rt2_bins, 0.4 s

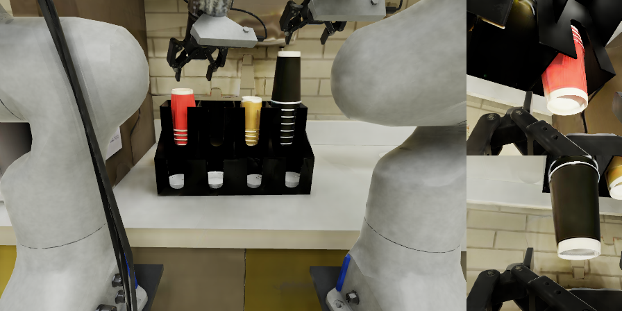R 430 -168 380, 72 10 -68, -14 99 0, 88. L 428 114 290, 43 28 -86, -51 86 3, 82. Camera -314 3 354, 94 1 -35, 1 -100 1

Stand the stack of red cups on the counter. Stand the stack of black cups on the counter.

0 128 128 128 129 128 128 0 136 134 129 129 122 141 16
